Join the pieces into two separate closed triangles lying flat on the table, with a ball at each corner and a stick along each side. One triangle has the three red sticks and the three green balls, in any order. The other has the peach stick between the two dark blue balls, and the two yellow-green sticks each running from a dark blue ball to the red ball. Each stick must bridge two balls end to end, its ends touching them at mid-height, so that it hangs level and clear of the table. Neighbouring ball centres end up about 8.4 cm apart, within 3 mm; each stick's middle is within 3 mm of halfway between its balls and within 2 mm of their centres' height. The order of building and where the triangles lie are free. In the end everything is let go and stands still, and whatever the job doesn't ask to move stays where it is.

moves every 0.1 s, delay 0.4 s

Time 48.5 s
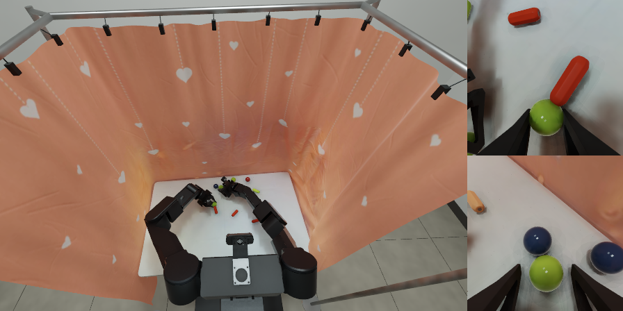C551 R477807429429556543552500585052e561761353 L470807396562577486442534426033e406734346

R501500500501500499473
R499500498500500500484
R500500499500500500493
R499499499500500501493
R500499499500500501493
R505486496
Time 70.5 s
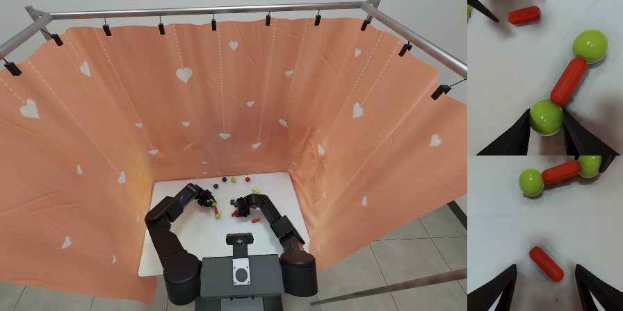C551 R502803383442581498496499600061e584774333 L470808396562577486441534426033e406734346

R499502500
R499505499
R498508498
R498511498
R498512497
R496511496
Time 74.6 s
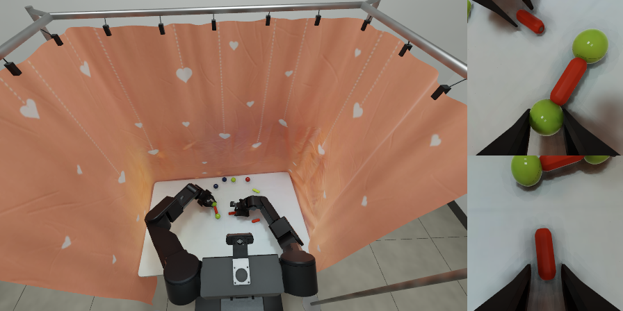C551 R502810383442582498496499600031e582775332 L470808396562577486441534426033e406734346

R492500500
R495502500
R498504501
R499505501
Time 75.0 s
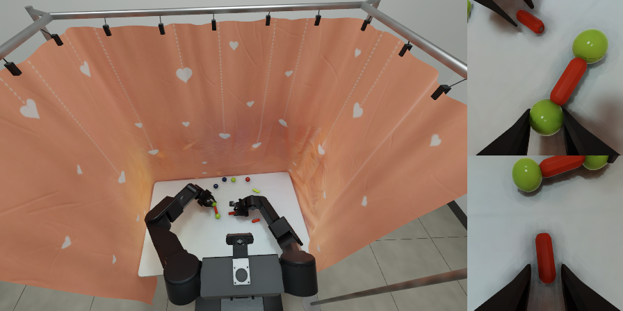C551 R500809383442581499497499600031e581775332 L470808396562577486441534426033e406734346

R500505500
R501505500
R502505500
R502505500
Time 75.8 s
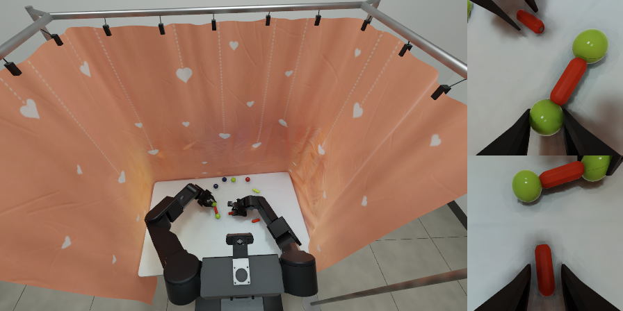C551 R498808383441581499496498600031e580776332 L470808396562577486441534426033e406734346

R501502499500500499493
R501501500500500500493
R502488499
R505474500
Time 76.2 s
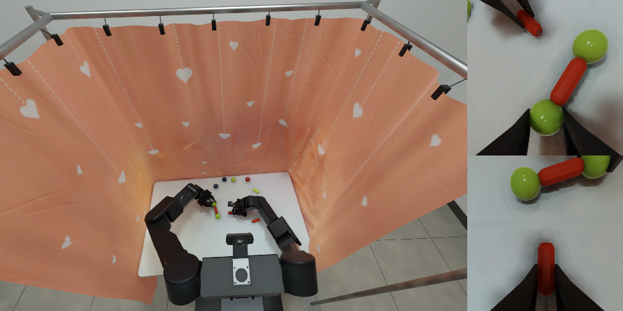C551 R498809383441580499497498600016e580776332 L470808396562577486441534426033e406734346

R498462513501500500490
R496457526
R487471537502502500490
R482493537499504500490e485477533
R482508525496503499490e484483525
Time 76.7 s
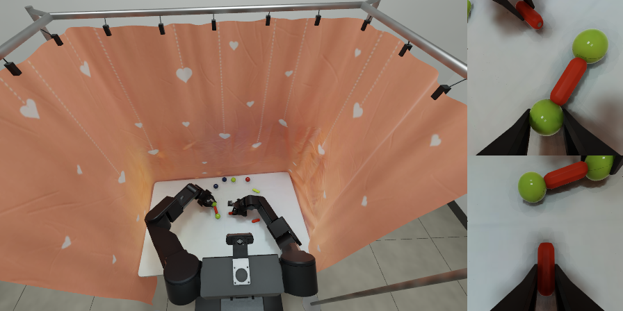C551 R498806382442581496497502600017e579775334 L470808396562577486441534426033e406734346

R491518513497502497490
R493516509
R491513503
R489507501
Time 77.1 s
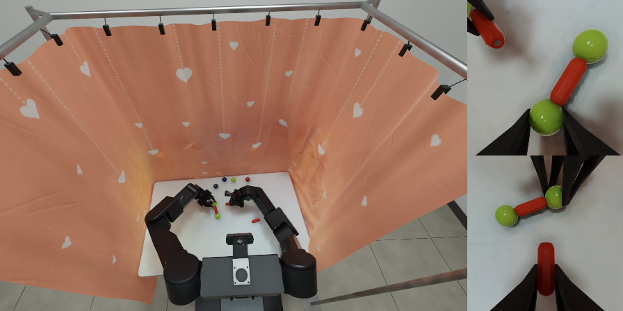C551 R493798393442581498499502600017e576768343 L470808396562577486441534426033e406734346

R488504501
R489500502
R490498502
R491496504
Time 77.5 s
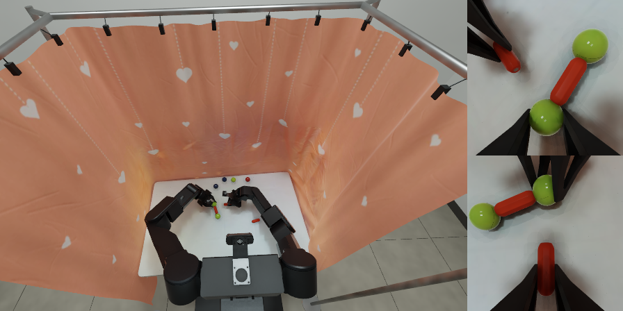C551 R490805396443582498502504600017e572767346 L470808396562577486441534426033e406734346

R490494504
R490493505
R490493505
R493494505
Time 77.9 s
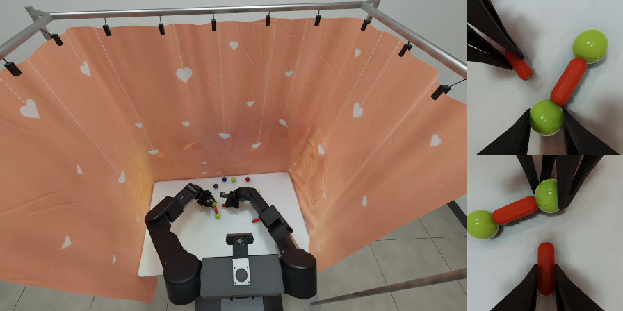C551 R487807395443582497501505600016e569767346 L470808396562577486441534426033e406734346

R496494504
R498494505
R498493505
R498493505
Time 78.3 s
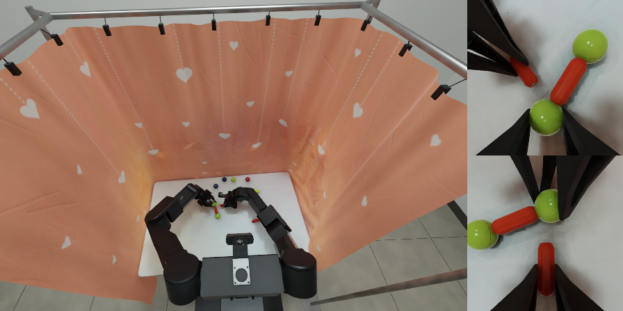C551 R484807395443582497501505600016e567767347 L470808396562577486441534426033e406734346

R498493505
R498494503
R498497501
R499498500
hold
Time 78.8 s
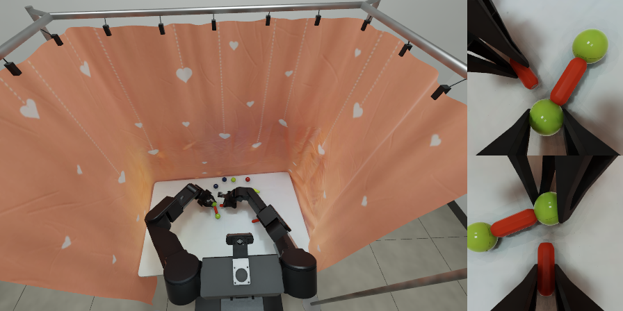C551 R483807395443582497501505600016e567767347 L470808396562577486441534426033e406734346

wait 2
R499498501
R498497502
R497497502
R496496502
R495498502
R494500501
R496500501
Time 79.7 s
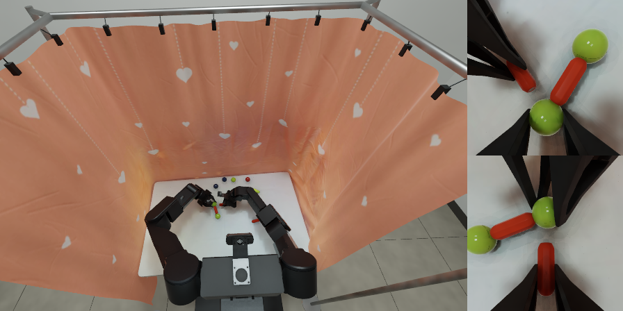C551 R483806396443582497501504600016e566766347 L470808396562577486441534426033e406734346

R500502501
R502503501
R502503501
R502502501
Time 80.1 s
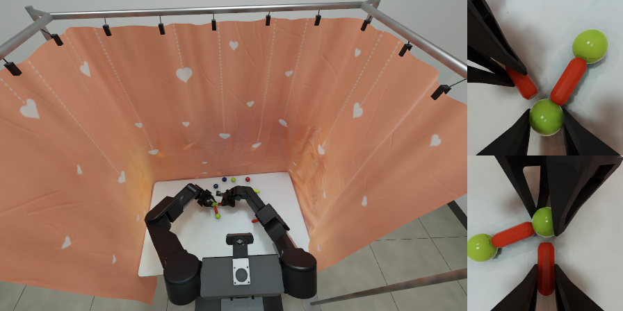C551 R480804396442582498501504600016e565766348 L470808396562577486441534426033e406734346

R502502501
R502502501
hold
hold
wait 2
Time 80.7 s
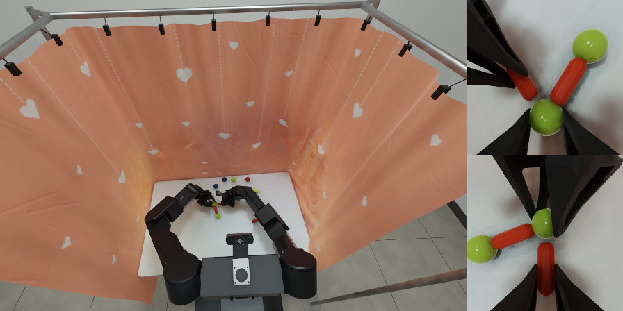C551 R480805396443582497501504600016e564766348 L470808396562577486441534426033e406734346

R500501499
hold
R498501499
R496501499
R494500499
R492500499
R493499500
R495498500
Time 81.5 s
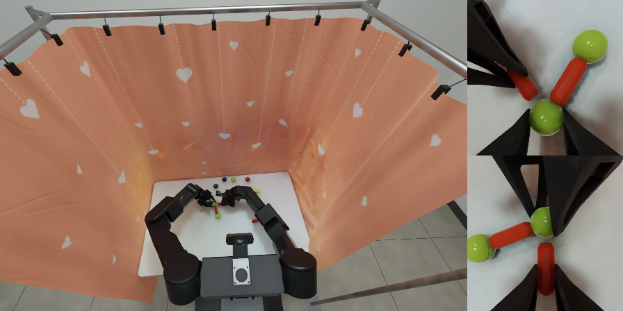C551 R480805396443582498501504600016e564766348 L470808396562577486441534426033e406734346

R496498499
R496498499
R495498499
R496498499
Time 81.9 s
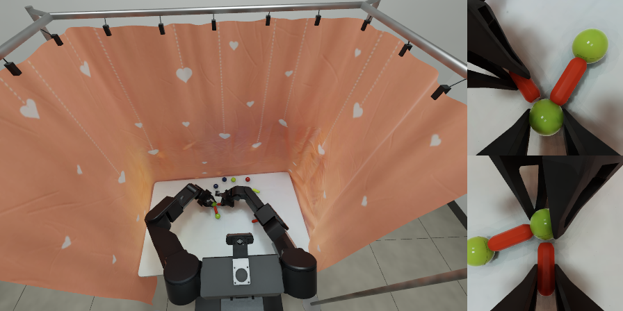C551 R480806397443582498502504600016e563766348 L469808396562577487442534426033e406734346

R496498499
R496498499
R496498499
R498499499
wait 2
R500500500500500500516
R501500500500500500516
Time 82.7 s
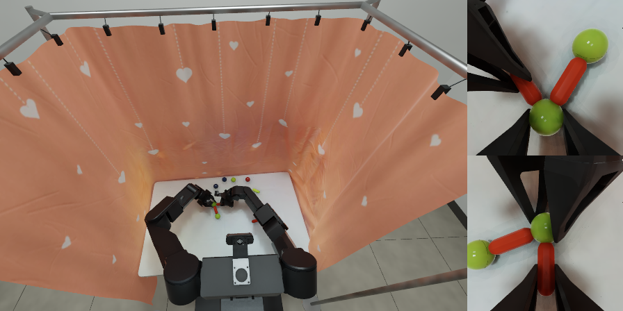C551 R479805396443582497501504600016e563766348 L469808396562577486442534426033e406734346

R501500500500500500513
R502501500
R502501500
hold
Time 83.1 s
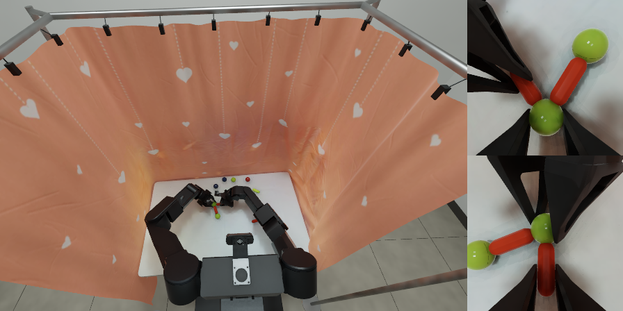C551 R478805396443582497501504600024e563766348 L469808396562577487442534426033e406734346

hold
R510489501500502500500
R518477503500503500500
R523474513503508504523
R528480524504514505523
R525490518502512504513
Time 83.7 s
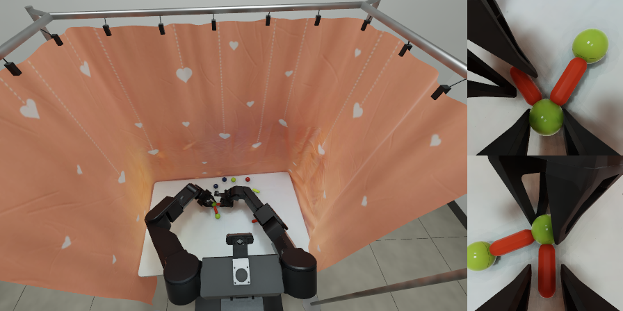C551 R479805396444583497501505600030e563766348 L469808396562577487442534426033e406734346

R521497520502511504500
R520499526503513505500
R520500524502512504500
R524503526501512503500
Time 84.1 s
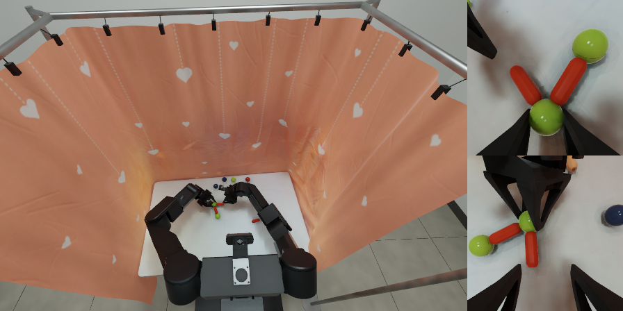C551 R485795402441580506512502599052e568766347 L469808396562577487442534426033e406734346

R525505530501514504500
R524506527500513503500
R526505528500513503500
R526502533502515504500
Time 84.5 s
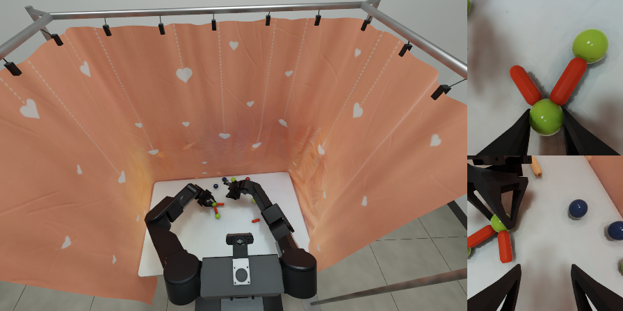C551 R490793411437575518526498596052e571766346 L469808396562577487442534426033e406734346

R524501530501513503500
R524502528501512502500
R522503528501512503500
R520503525500511503500
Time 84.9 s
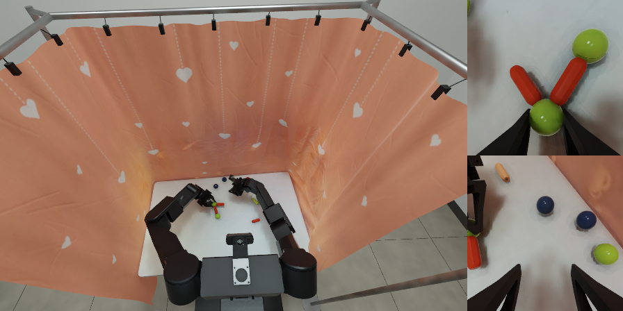C551 R495794422436571531542499591052e573766346 L469808396562577487442534426033e406734346

R516503518500508501500
R510506514500506501500
R506508514501506502500
R506510512500506501500
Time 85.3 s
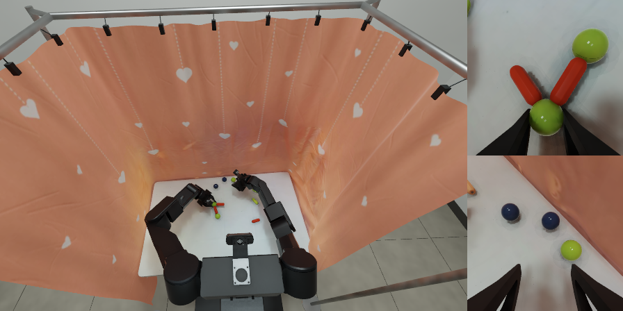C551 R501794432438567542555499583052e573765348 L469808396562577487442534426033e406734346

R502508509499505501500
R499504506499503502500
R498504505
R499506505
